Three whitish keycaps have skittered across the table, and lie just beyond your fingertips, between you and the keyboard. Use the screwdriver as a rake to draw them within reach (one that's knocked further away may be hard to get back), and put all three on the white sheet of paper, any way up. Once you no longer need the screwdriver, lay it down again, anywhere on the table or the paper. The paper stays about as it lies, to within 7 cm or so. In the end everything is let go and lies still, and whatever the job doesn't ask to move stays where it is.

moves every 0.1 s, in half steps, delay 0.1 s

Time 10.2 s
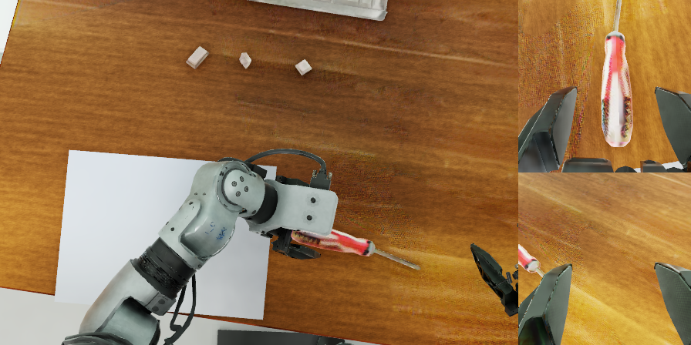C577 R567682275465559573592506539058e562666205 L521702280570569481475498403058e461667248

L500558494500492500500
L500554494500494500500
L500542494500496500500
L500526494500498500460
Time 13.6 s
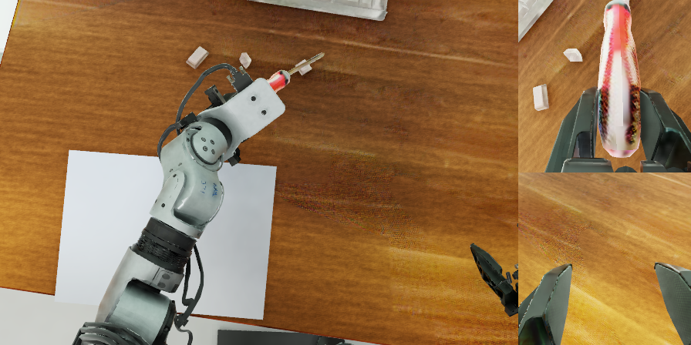C577 R567682275465559573592506539058e562666205 L492701325532572562560535428025e465664252

L497500518508496502490
L503486514508500500490
L505478516508502498490
L507476516508502498490
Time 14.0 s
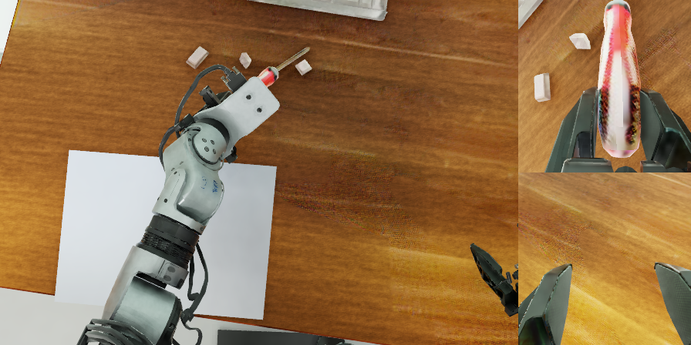C577 R567682275465559573592506539058e562666205 L490705326528572564562537431025e467663252

L505478514508502498490
L505478514508502498490
L507480512508502498490
L502488508
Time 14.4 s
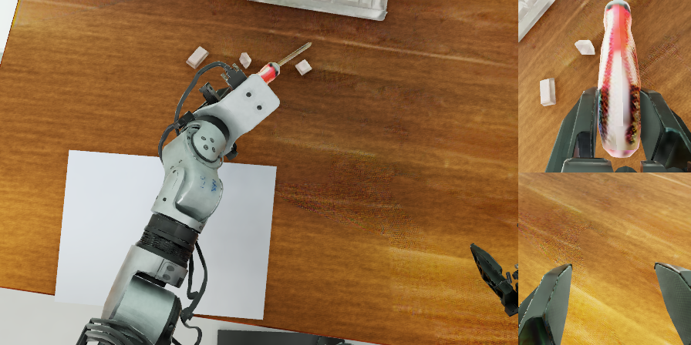C577 R567682275465559573592506539058e562666205 L490703327529570565562538431025e467663252

L500492504
L502496502
hold
hold
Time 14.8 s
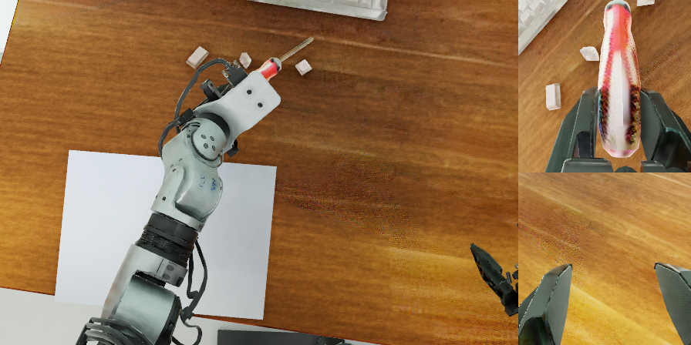C577 R567682275465559573592506539058e562666205 L491702328529569566562539432025e467663252

hold
L500514498
L498526498
L498534496
L500538494
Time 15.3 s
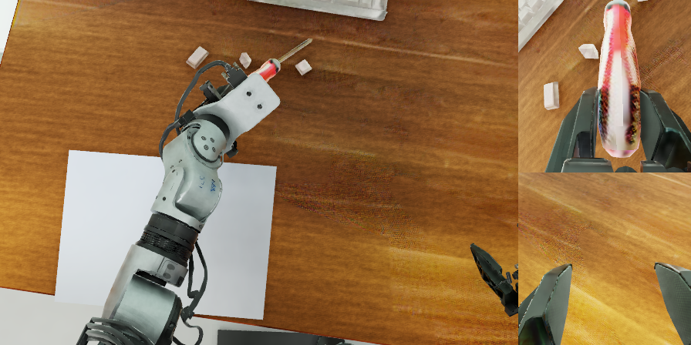C577 R567682275465559573592506539058e562666205 L490705328529569566562539432025e467663252

L510524490500504500490
L517514483
L529506473500526500490
L536506464500546500490
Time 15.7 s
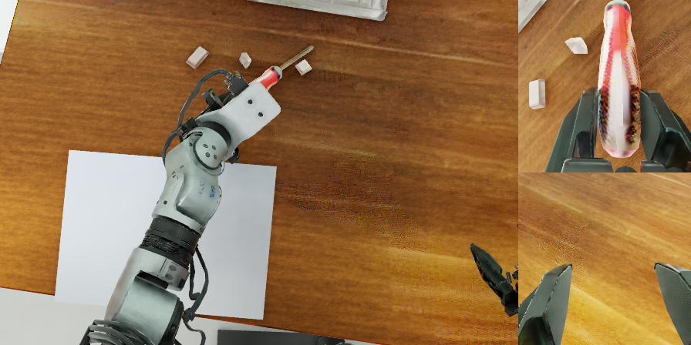C577 R567682275465559573592506539058e562666205 L492708327531569566561539431025e467664252

L544504458500564500490
L546504454500570500490
L541508444498570500490
L535508440498566500490
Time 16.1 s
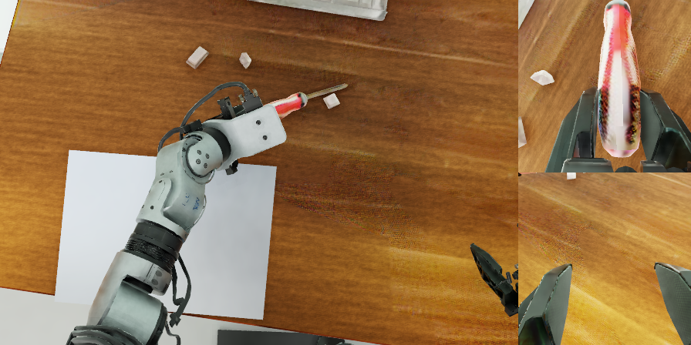C577 R567682275465559573592506539058e562666205 L499708321552568551533539414025e463665251

L528504449498544498490
L518502457498520498490
L509498482498506498490
L502492506
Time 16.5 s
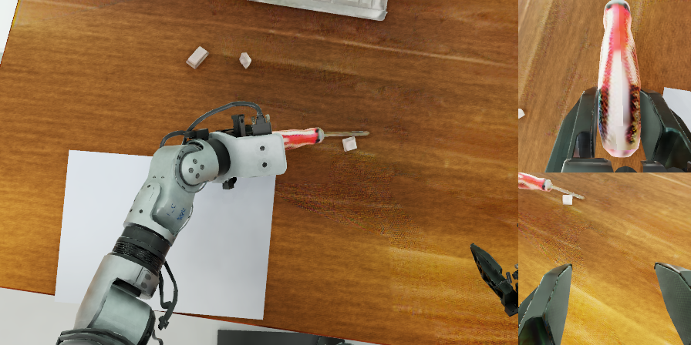C577 R567682275465559573592506539058e562666205 L504708313563568537512539409025e460665251

L487470529498496502490
L480448537498492500490
L438450545504470502490
L400462551510450504490
